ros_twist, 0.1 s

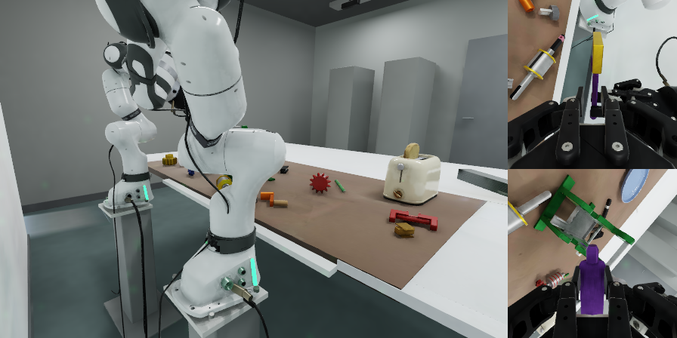R 173 28 297, 80 13 -58, 39 62 68, 30. L 220 15 340, -50 -39 -78, -79 -18 59, 25. Camera -346 -914 327, 62 75 -22, 77 -64 0

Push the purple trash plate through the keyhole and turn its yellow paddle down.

right_twist: {linear: {x: 0.000, y: 0.000, z: 0.000}, angular: {x: 0.00, y: 0.00, z: 0.00}}
right_gripper: {position: 0.000}
left_twist: {linear: {x: 0.002, y: 0.002, z: 0.005}, angular: {x: 0.01, y: -0.03, z: 0.00}}
left_gripper: {position: 0.025}
